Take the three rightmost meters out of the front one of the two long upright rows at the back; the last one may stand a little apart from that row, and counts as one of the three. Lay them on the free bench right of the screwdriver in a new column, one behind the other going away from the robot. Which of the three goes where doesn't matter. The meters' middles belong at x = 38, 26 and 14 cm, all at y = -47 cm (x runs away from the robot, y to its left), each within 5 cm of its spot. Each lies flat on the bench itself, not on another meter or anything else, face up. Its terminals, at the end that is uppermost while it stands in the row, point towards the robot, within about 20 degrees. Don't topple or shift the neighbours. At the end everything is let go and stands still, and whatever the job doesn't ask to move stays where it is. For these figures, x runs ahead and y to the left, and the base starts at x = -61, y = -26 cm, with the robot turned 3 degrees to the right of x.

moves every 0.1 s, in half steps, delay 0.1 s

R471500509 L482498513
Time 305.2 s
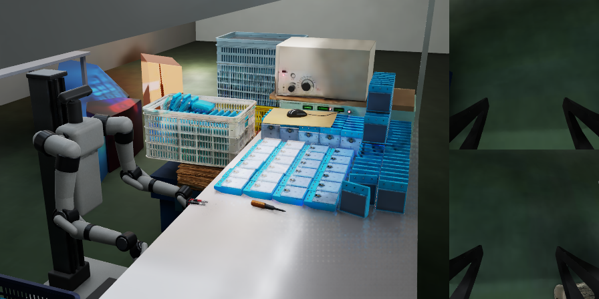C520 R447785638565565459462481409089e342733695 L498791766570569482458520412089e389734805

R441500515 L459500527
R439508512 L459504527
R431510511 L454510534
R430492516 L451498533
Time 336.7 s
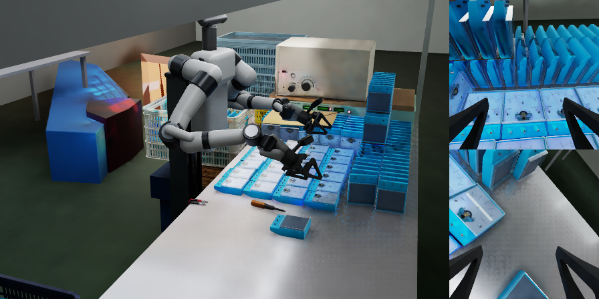C520 R576673647576565502533465412089e454641670 L614670770585536461458500409089e507648839

R551482521514518504500
R556492521516524507500
R551492528515518505500
R554488529515518503500
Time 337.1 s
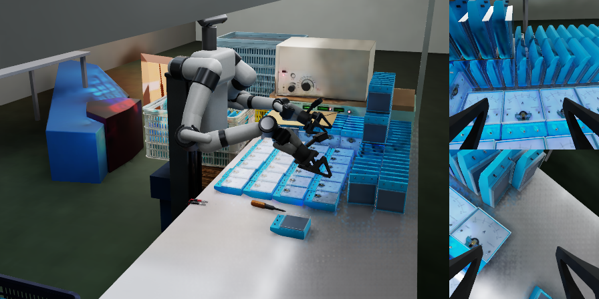C520 R587672654573568501522477405089e468644673 L614670770585536461458500409089e507648839

R555494524517526506500
R549494529515518505500
R553490536516516504500
R554498529518524508500
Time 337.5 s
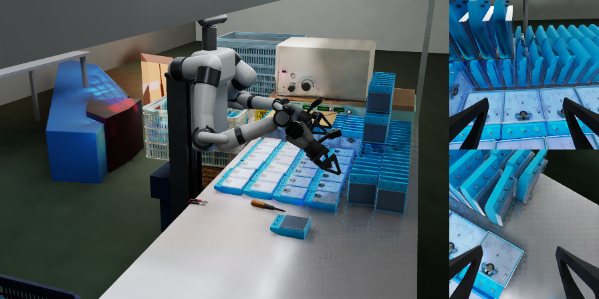C520 R597672660570571499510489401089e483646678 L614670770585536461458500409089e507648839

R547498529515520505500
R549492532514518504500
R545500525516520507500
R544500532517518506500
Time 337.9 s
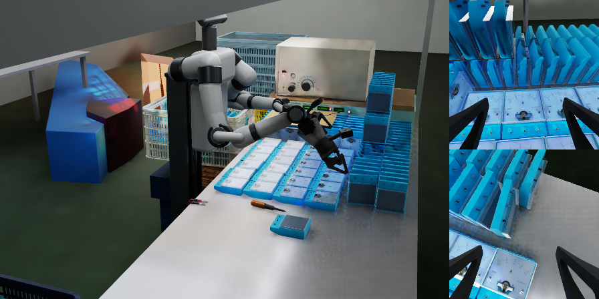C520 R606672666566575497497499400089e496646686 L614670770585536461458500409089e507648839

R530492520510510501500
R520498511506510503500
R516506507507510505500
R519504512507510505500
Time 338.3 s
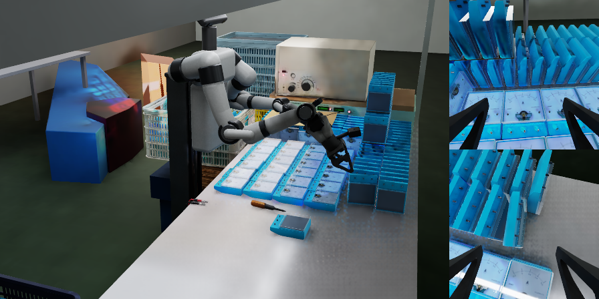C520 R612672670564577498489507401089e505645693 L614670770585536461459500409089e507648839

R518496511505508501500
R513498506504508502500
R509502504504506502500
R507504505505506504500e514488504
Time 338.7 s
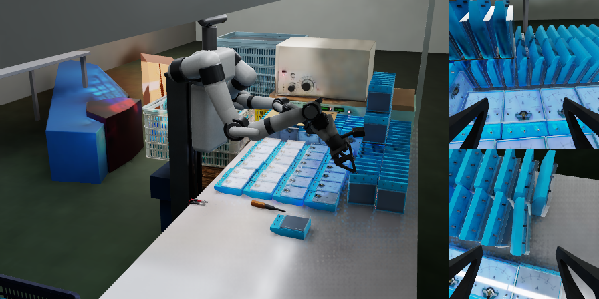C520 R616672673563577498484510402089e510643697 L614670770585536461459500409089e507648839

R509502504505506504500
R507500505504504502500
R505498504
hold
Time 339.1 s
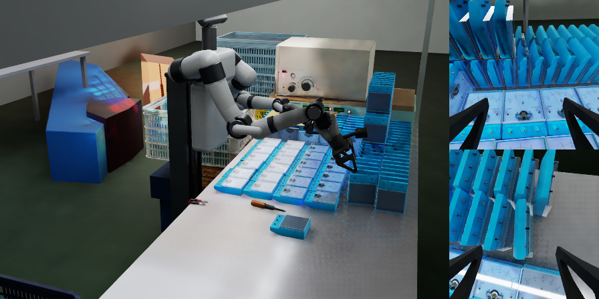C520 R617673673562579497481512403089e513641698 L614670770585536461459500409089e507648839

hold
hold
hold
hold
hold
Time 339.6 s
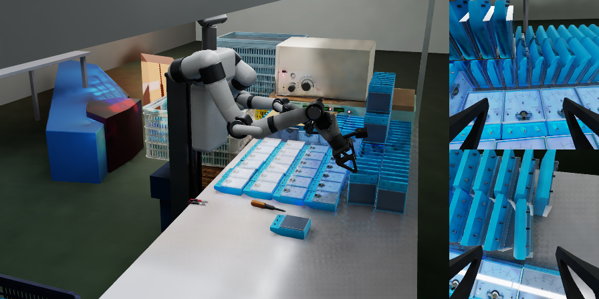C520 R617673673561579497480512403089e513641698 L614670770585536461459500409089e507648839

hold
R509508499502500499460
R518516499502502499460
R522522499500502500467
R524522498499500498487
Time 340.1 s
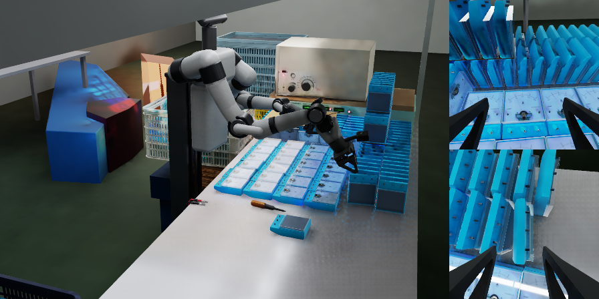C520 R619676673561579498480513403050e514640699 L614670770585536461459500409089e507648839

R520522495
R511524496
R509520499
R508510498
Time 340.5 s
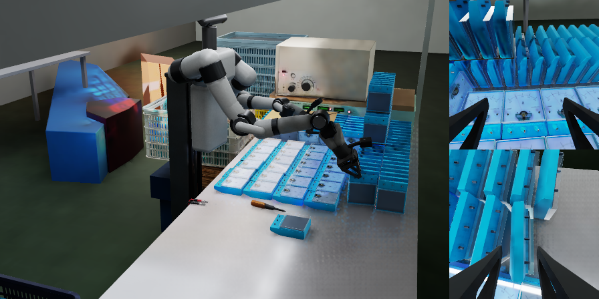C520 R622682673561579497479513403042e516638699 L614670770585536461459500409089e507648839

R506506499
R504506500
R504510502
R504512502
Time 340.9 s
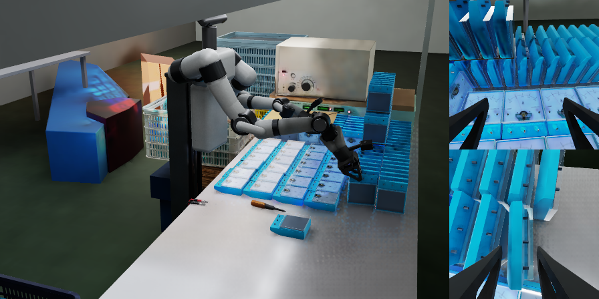C520 R623684672561579497479512403042e516638699 L614670770585536461459500409089e507648839

R504514502
R503508501
hold
R503494501
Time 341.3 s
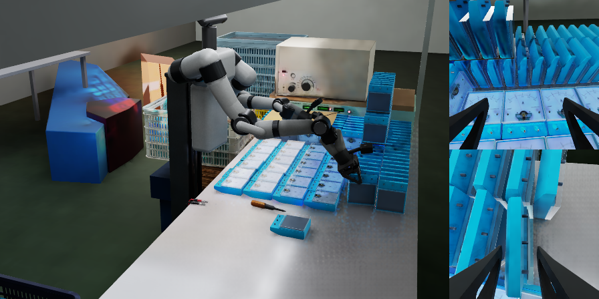C520 R623687672561579497479512403042e516638699 L614670770585536461459500409089e507648839

R503494501
R503496501
R503496501
R501496502
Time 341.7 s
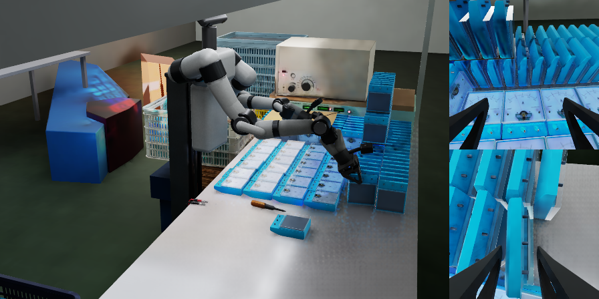C520 R623687672561579497479512403042e517638699 L614670770585536461459500409089e507648839

hold
hold
R498500501501500502460
R500500500501500502460
R503496501500500500469
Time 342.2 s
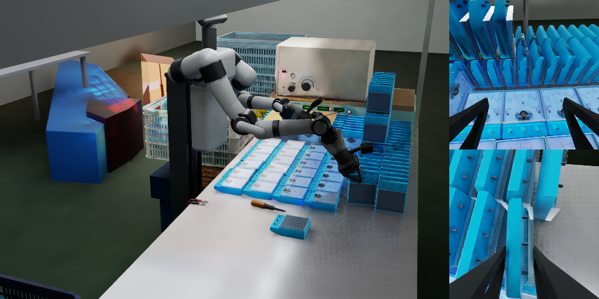C520 R623687672562579497479513403032e517638699 L614670770585536461459500409089e507648839

R500496500500500500469
R500496500500500500469
R499486498
R498470497
R495452491
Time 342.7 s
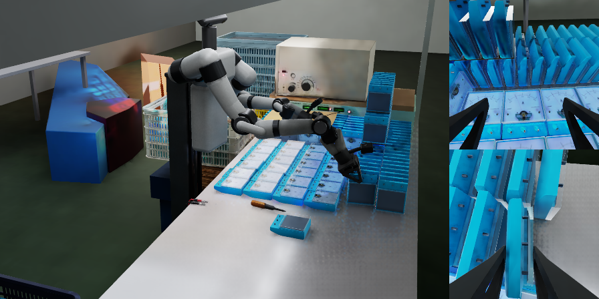C520 R623686672561579497479513403032e517637699 L614670770585536461459500409089e507648839

R497440483
R493436476
R488438475
R493458481
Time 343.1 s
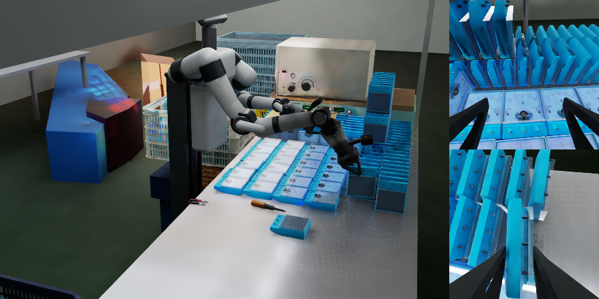C520 R621678670560580497479513403032e516637698 L614670770585536461459500409089e507648839

R500480493
R501494502
R501494502
R502494503
R502494503
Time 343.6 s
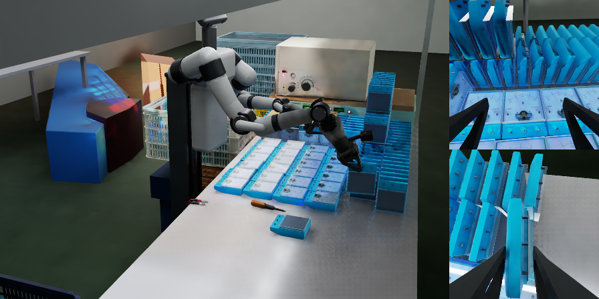C520 R620673667561579497479512403032e516636696 L614670770585536461459500409089e507648839

R501494502
R500494500
R502496499
hold
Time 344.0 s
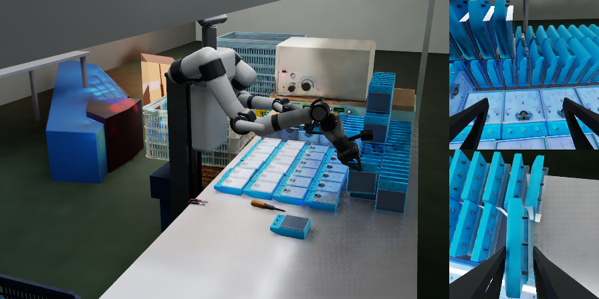C520 R620673668561579497479512403032e515637695 L614670770585536461459500409089e507648839

hold
R473494485492490498490
R448490470484482493490
R451498466485488495490
R445510465486488496490
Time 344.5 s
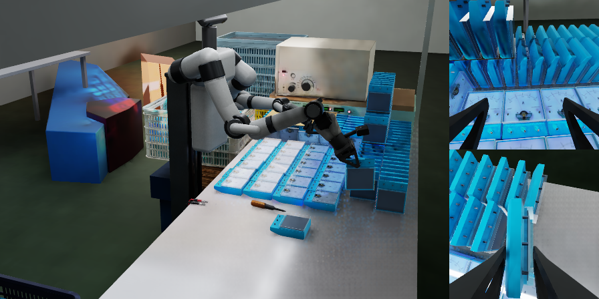C520 R616669665565576497487507401032e509640690 L614670770585536461459500409089e507648839

R439502470484480493490
R446498471484484493490
R442502467483486494490
R438500473482480492490
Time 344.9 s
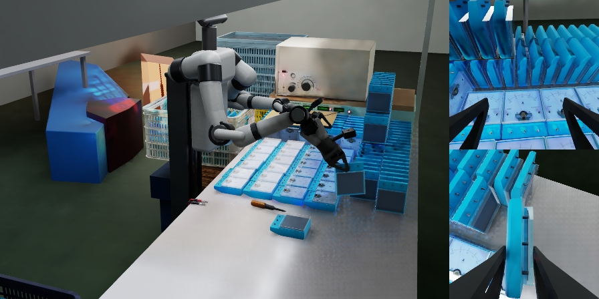C520 R605670659568573497498498400032e494644682 L614670770585536461458500409089e507648839

R444500475485482495490
R439506475484484496490
R437500479483480491490
R444500475484484493490
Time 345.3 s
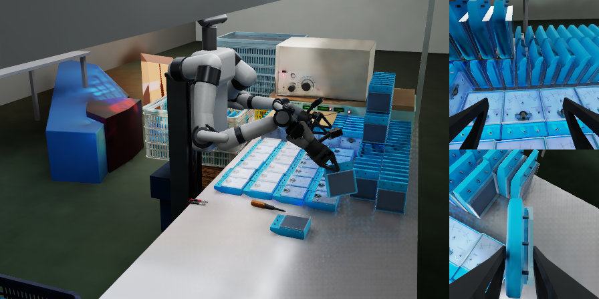C520 R595669656573568499512487402032e479645675 L614670770585536461458500409089e507648839

R438508473484486496490
R434504483482480492490
R443504482484482493490
R438512481485484497490
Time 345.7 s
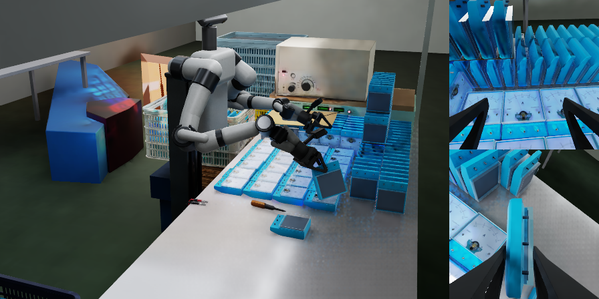C520 R583669651577564501522474406032e462643672 L614670769585536461458500409089e507648839

R435506487484480493490e416476491
R443504485484484493490
R438514485484484496490
R434510490484478493490
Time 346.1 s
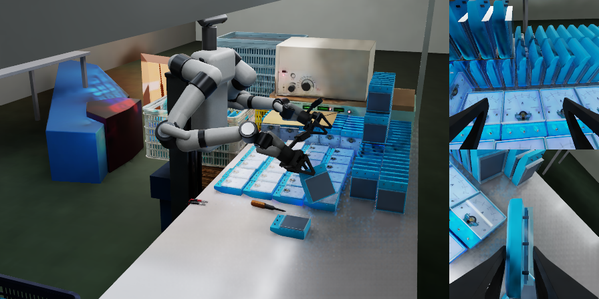C520 R572669647580560503531463412032e448640670 L614670769585536461458500409089e507648839

R443510489485482495490
R440520493486484496490
R431518494484480493490
R439514487485484495490
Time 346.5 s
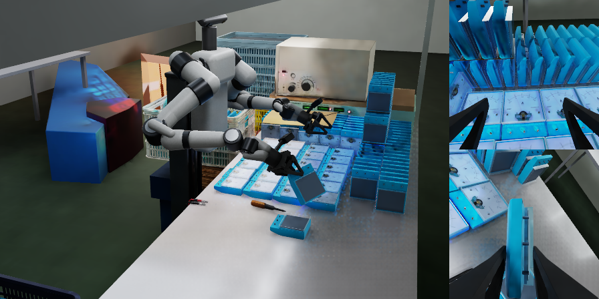C520 R563669645582557507539454421032e438638673 L614670769585536461458500409089e507648839

R439524491489484497490
R432520491484480493490
R441514486485484495490
R440524488486484496490
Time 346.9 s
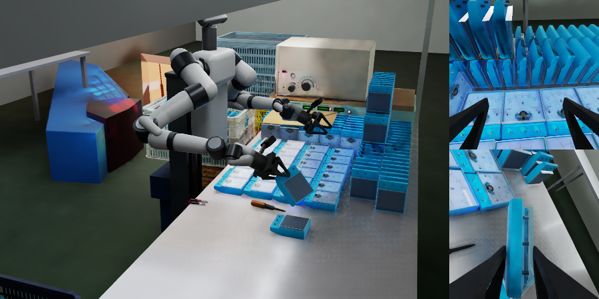C520 R549671643584552513547441434032e429637678 L614670770585536461458500409089e507648839

R433522488483480494490
R442516480485486495490
R442524487485486495490
R433526488482480492490
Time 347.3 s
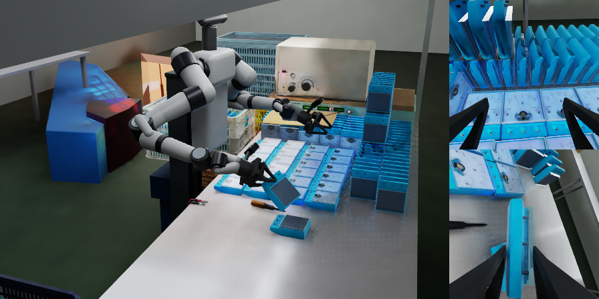C520 R538674641585550519551433446032e425637681 L614670769585536461458500409089e507648839

R443520485485486495490
R446524483484486493490e505510509
R443528489481480490490e513512502
R451522480486488492490
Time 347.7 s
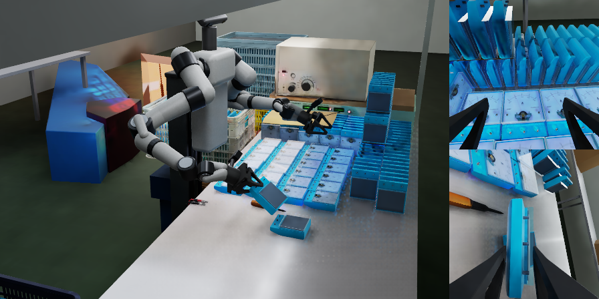C520 R526679640583549525555426462032e424638682 L614670769585536461458500409089e507648839

R462524487489490493490
R472524491488488491490
R470528488491492492490
R478520490493494492490
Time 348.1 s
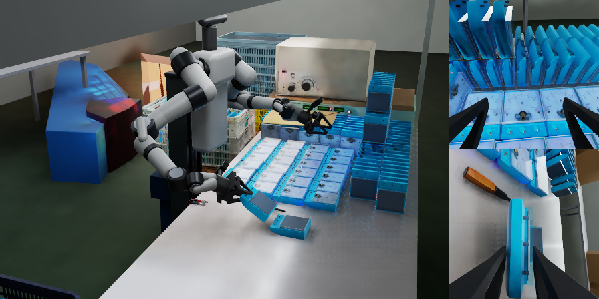C520 R518686638583548529555421474032e427639681 L614670769585536461458500409089e507648839

R491516492497498495490
R497514495
R498512497
R496512498
